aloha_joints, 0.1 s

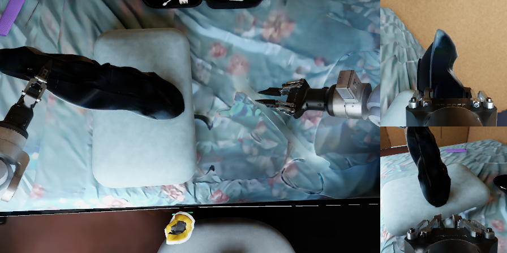R joints -112 -36 65 112 88 -6 -19, 479 -57 348, 30 72 -62, 92 -39 1, 21. L joints 18 10 37 -102 -144 0 16, 555 472 390, 94 -22 -25, 7 -61 79, 52. Camera 200 130 1092, 27 -1 -96, -3 -100 0
[0.320, 0.177, 0.645, -1.786, -2.521, -0.008, 0.275, 0.50, -1.961, -0.636, 1.128, 1.951, 1.537, -0.107, -0.324, 0.21]

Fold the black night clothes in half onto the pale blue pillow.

[0.349, 0.128, 0.698, -1.671, -2.564, 0.034, 0.393, 0.13, -2.030, -0.706, 1.194, 1.951, 1.581, -0.089, -0.246, 0.13]
